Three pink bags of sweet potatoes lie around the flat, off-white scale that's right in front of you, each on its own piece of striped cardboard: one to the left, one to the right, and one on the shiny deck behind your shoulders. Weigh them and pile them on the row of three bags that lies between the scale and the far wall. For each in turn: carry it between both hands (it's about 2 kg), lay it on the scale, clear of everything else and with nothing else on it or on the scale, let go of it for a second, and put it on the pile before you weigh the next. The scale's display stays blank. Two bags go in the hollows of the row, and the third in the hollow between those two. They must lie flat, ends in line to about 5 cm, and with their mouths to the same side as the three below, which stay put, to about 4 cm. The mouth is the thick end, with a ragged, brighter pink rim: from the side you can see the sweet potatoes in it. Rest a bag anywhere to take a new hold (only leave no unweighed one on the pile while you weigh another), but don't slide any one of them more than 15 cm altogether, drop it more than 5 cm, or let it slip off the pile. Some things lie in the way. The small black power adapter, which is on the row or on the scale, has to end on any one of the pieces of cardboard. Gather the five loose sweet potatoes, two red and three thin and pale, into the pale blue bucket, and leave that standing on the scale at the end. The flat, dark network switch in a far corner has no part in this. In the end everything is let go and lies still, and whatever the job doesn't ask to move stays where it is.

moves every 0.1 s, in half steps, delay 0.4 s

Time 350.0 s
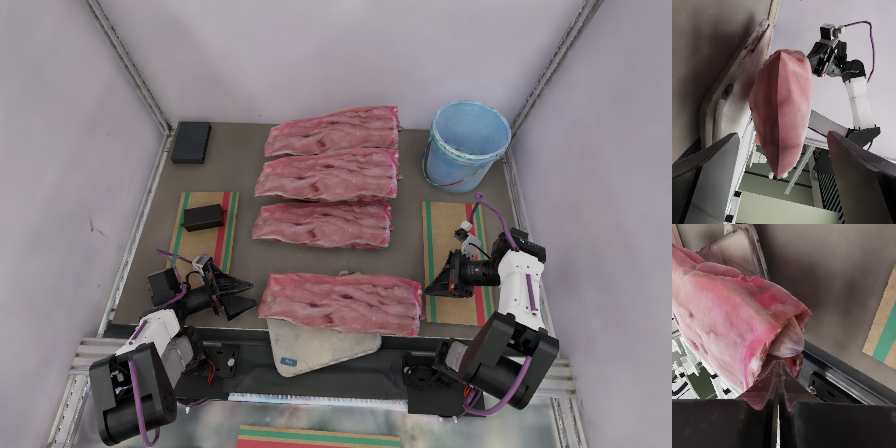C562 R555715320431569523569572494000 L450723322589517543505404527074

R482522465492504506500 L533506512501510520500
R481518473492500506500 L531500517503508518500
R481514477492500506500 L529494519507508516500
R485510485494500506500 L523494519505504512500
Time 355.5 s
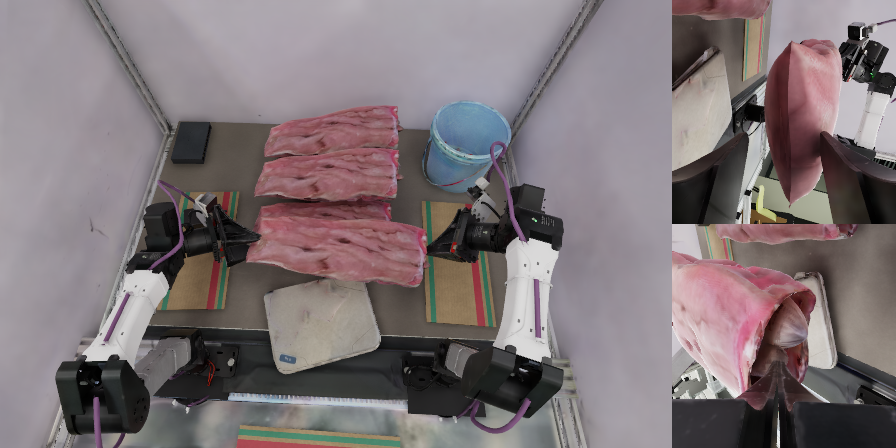C562 R550684335434563540567574493000 L458691343589526537522403514059

R396314509519468567500 L530360467486546467490
R392316509521464563500 L534364466488548467490
R390318509525462561500 L538364464490550466490
R386322509529460557500 L542368466492552464490
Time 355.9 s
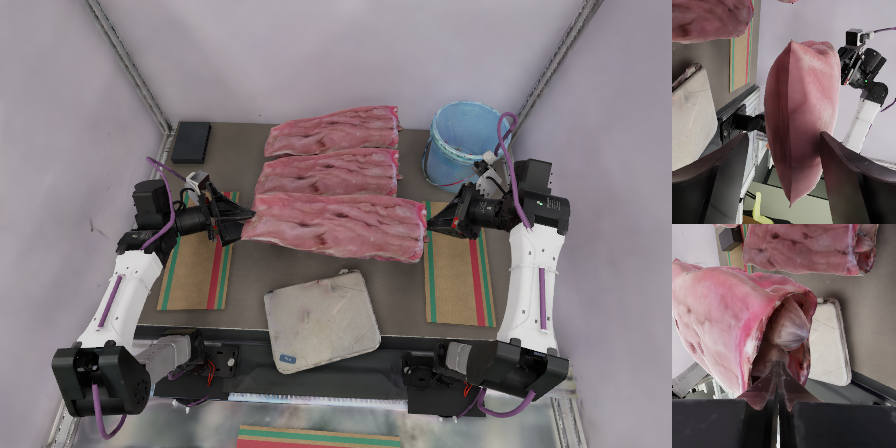C562 R549673345434559547565576495000 L456679351589525539521403513058

R384326508531458555500 L548372466494556464490
R380332512532456550500 L555380469496558464490
R377340516534456544500 L559384473500560466490
R373352518534456540500 L565392475504562468490
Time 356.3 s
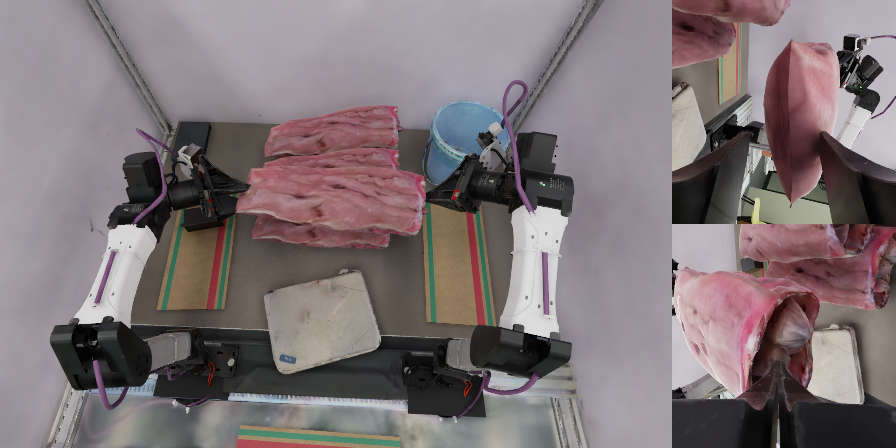C562 R547662356434553553562578498000 L455669362588523541520403511058

R369360520536456536500 L571396475507562470490
R367370520536456534500 L577402474507562470490
R363374523538456532500 L583406472509562472490
R359380523537456530500 L589406474511560473490
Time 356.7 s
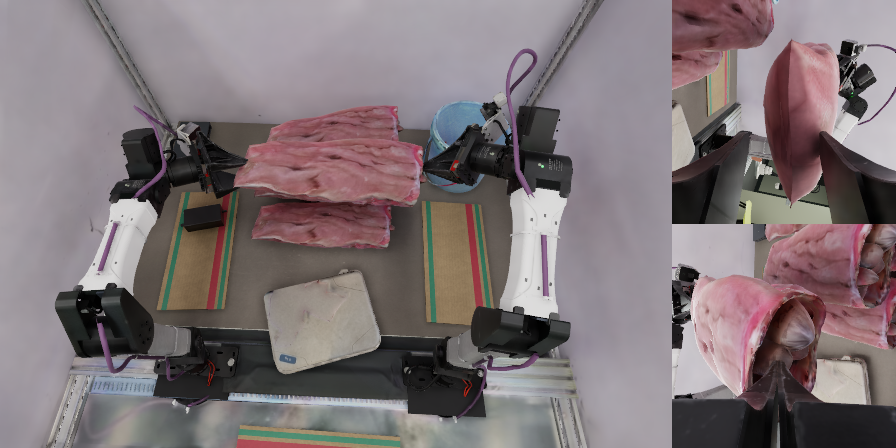C562 R546652370434545561559581505000 L453665376589519542515402513058

R355386523537456528500 L597404473513560475490
R351392523539454528500 L603400471515558477490
R349396523539454526500 L609398471517556479490
R345402523539454526500 L617398466519554481490
